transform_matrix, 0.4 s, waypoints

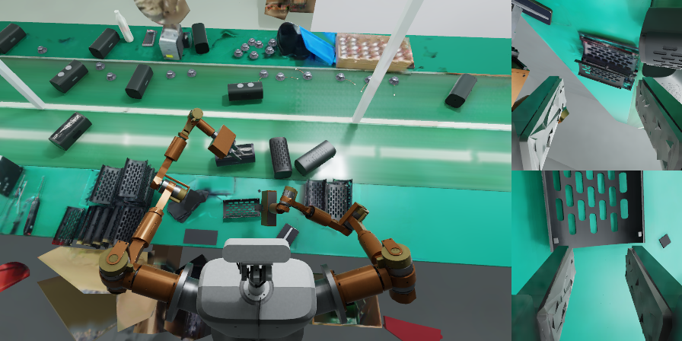R 366 -19 114, 33 30 -90, 94 -2 34, 22. L 592 86 231, -37 -73 -57, 92 -23 -31, 32. Camera -94 -7 1410, 46 1 -89, 0 -100 -1
right matrix: -0.082 0.942 0.326 0.366 0.953 -0.021 0.301 -0.019 0.291 0.336 -0.896 0.114; gripper: 0.022
left matrix: -0.091 0.923 -0.374 0.592 0.644 -0.232 -0.729 0.086 -0.760 -0.307 -0.573 0.231; gripper: 0.032

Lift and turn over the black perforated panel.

right matrix: -0.108 0.941 0.322 0.344 0.965 0.022 0.259 0.007 0.237 0.339 -0.911 0.111
left matrix: -0.090 0.923 -0.373 0.592 0.644 -0.232 -0.729 0.086 -0.760 -0.306 -0.574 0.231
